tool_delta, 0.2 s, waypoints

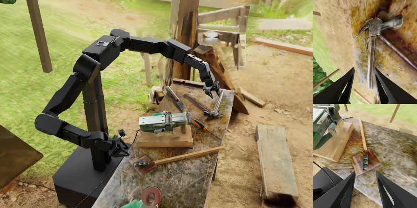R -155 1103 1174, 79 60 13, 17 -1 -99, 49. L 402 1119 1731, 45 88 -16, -82 48 31, 47. Camera 1219, 0 56 83, 100 0 0

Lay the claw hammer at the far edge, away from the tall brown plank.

R500500500500500500501 L495496494501500499501
